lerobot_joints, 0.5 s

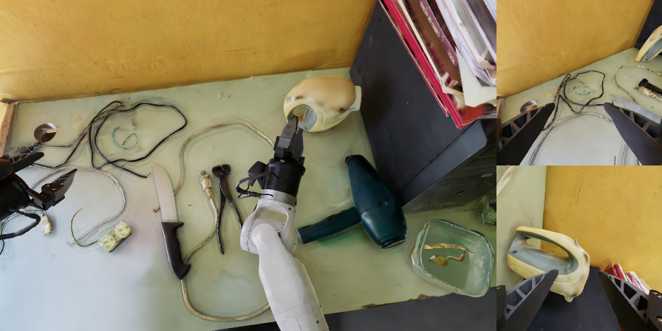R joints -96 -93 66 -90 -113 38 -4, 500 -100 144, 97 -18 16, -10 31 95, 68. L joints 122 -58 -135 -115 -18 35 -52, 360 410 148, 79 -29 -55, -36 -93 -3, 82. Camera 112 -20 799, 40 4 -91, 9 -100 0
{"right_j1.pos": -96.0, "right_j2.pos": -92.9, "right_j3.pos": 66.0, "right_j4.pos": -90.0, "right_j5.pos": -112.9, "right_j6.pos": 37.7, "right_j7.pos": -4.3, "right_grip.pos": 83, "left_j1.pos": 122.2, "left_j2.pos": -58.0, "left_j3.pos": -135.2, "left_j4.pos": -114.6, "left_j5.pos": -17.9, "left_j6.pos": 35.2, "left_j7.pos": -51.7, "left_grip.pos": 100}

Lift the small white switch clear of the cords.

{"right_j1.pos": -96.0, "right_j2.pos": -93.0, "right_j3.pos": 66.0, "right_j4.pos": -90.0, "right_j5.pos": -112.9, "right_j6.pos": 37.8, "right_j7.pos": -4.2, "right_grip.pos": 83, "left_j1.pos": 133.1, "left_j2.pos": -66.6, "left_j3.pos": -131.0, "left_j4.pos": -119.9, "left_j5.pos": -30.8, "left_j6.pos": 28.4, "left_j7.pos": -28.6, "left_grip.pos": 100}
